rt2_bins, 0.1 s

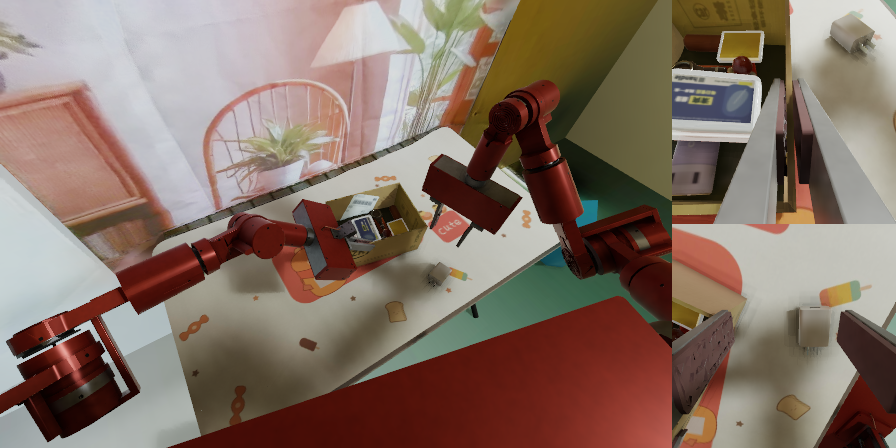R 447 -379 120, 5 -1 -100, -86 -51 -4, 62. L 483 -205 93, 7 -79 -61, -100 -5 -6, 4. Base. Head -17 52. Camera 111 -17 692, 59 -18 -79, -29 -96 0

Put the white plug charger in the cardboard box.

0 116 130 121 129 133 132 89 128 128 128 128 128 128 255 128 128 128 128 128
